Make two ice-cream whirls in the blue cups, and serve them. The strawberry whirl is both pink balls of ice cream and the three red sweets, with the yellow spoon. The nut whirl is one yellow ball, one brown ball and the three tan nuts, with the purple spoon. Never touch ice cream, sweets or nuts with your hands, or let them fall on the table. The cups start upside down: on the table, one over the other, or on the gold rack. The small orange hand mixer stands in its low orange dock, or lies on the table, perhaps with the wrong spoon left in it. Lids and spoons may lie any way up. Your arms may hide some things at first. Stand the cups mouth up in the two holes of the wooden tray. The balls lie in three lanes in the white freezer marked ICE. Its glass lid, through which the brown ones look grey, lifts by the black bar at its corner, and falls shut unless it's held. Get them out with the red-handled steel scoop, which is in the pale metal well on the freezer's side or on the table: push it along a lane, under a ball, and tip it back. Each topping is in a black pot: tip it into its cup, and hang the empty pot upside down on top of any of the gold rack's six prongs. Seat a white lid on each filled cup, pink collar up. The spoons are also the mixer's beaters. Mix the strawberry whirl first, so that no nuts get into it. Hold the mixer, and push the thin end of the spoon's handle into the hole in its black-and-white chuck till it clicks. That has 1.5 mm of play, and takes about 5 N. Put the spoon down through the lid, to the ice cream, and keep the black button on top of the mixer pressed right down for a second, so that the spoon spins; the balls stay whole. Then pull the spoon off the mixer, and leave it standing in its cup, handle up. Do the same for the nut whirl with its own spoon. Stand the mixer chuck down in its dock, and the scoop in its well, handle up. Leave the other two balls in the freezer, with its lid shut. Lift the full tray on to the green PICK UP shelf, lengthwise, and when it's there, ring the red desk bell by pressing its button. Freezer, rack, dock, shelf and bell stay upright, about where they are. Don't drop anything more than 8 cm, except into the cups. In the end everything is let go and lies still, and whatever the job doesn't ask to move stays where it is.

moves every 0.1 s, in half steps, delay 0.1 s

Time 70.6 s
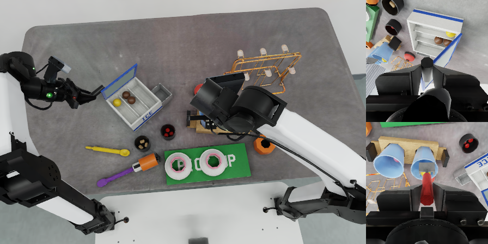C570 R524641304497592539400499496017 L429655327562575523434534568017

R510504495496498494490
R510504495496498496490
R507500484512498497490
R501494478530498498490
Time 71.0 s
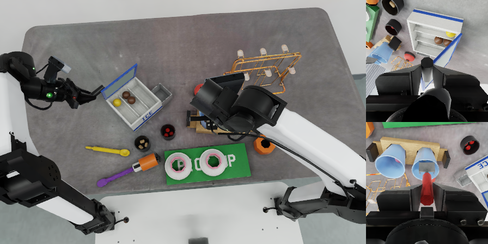C570 R525641303498592539400500494017 L429655327562575523434534568017

R460490501532486506490
R420490529523476514490
R397508545511468513490
R389520547503462512490
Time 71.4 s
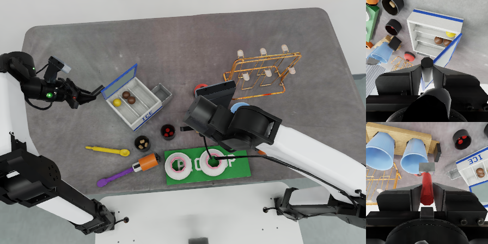C570 R516641304490585551401498483017 L429655327562575523434534568017

R386532548499458512490
R388534549499458512490
R388536549501456514490
R390538551503456516490
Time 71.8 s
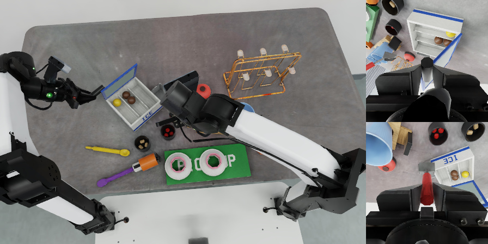C570 R496649313473585545409492460017 L429655327562575523434534568017

R395536547503458516490
R397532543503460514490
R418522533501468512490
R438516524501476510490
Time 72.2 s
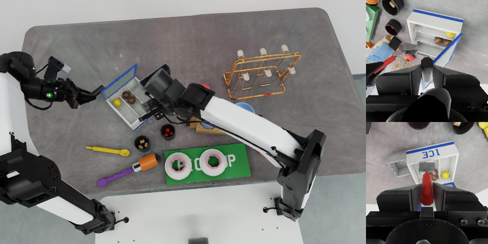C570 R478658322457583536422486439017 L429655327562575523434534568017

R465504512502486506490
R482496505502494506490
R490494501
R492494501
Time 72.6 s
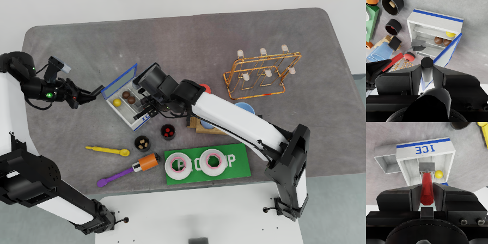C570 R473660324453582533427485434017 L429655327562575523434534568017

R492494501
R492496501
R494496502
R496498502
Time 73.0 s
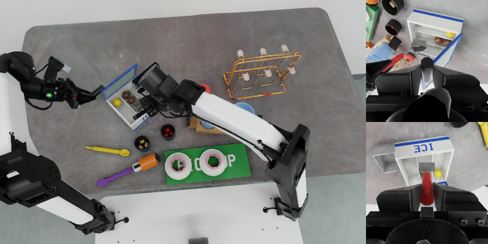C570 R472659324452581533427484433017 L429655327562575523434534568017

hold
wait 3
R500514500
R500530500
R500536498
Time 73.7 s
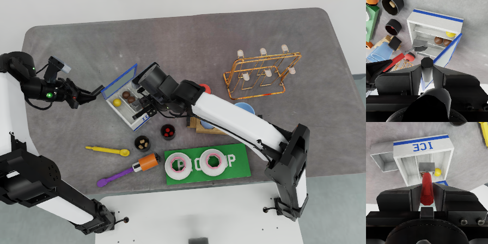C570 R472661324451581533428483433017 L429655327562575523434534568017

R500530500
R500516502
R504508504
R506504504
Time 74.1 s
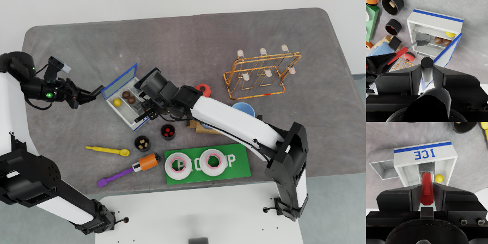C570 R472666324451581533427483433017 L429655327562575523434534568017

R508504505
R502504498504498496490
R498504494509498493490
R493508489515498487490
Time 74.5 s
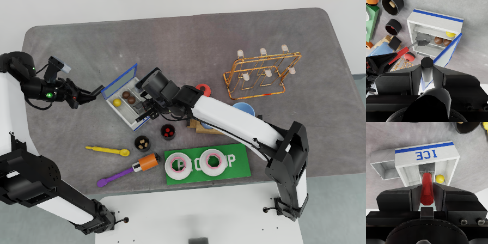C570 R472667325452581533428484433017 L429655327562575523434534568017

R489512487515498483490
R487522491515498483490
R490528493513498485490
R486522505509500493490
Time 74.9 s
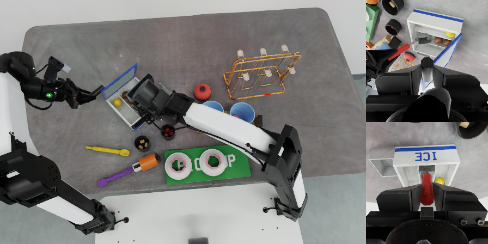C570 R469669323458582540428497430017 L429655327562575523434534568017

R479512519506500498490
R476506526
R476506526504500502490
R480510523
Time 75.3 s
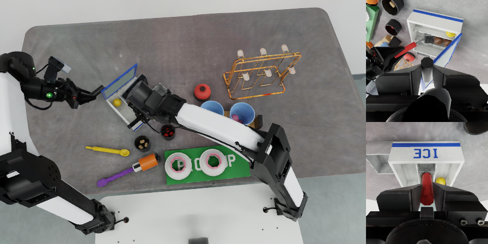C570 R465671326459580543429501430017 L429655327562575523434534568017

R478508523504500502490
R487506515
R496504506
R509508493511502509490
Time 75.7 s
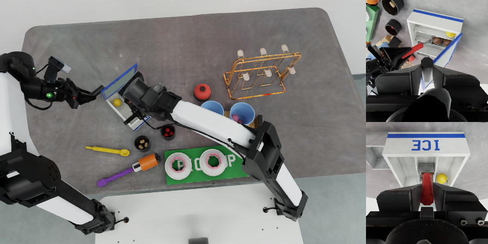C570 R462672330457579544429501430017 L429655327562575523434534568017

R517514485521502519490
R519514481528502526490
R517514479532500528490
R517482481526500524490
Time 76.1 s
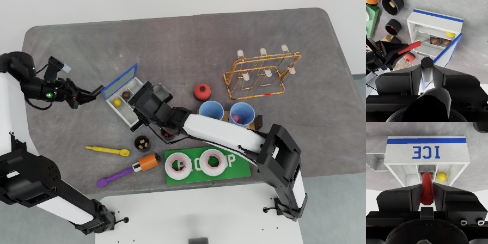C570 R465675326448566554429501430017 L429655327562575523434534568017

R515448483519502517490
R513424487515502515490
R511420489515502513490
R509456493508502507490
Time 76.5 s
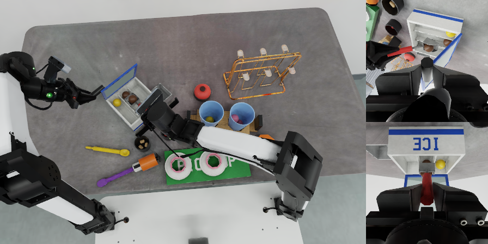C570 R469667323441554560429501430017 L429655327562575523434534568017

R504486496
hold
hold
hold
hold
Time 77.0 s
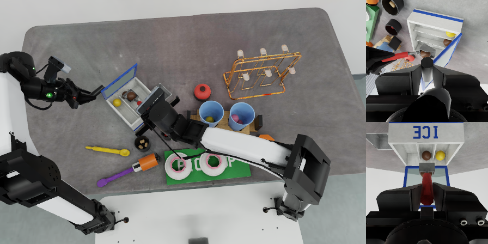C570 R469663322440551562429501430017 L429655327562575523434534568017

hold
hold
hold
hold
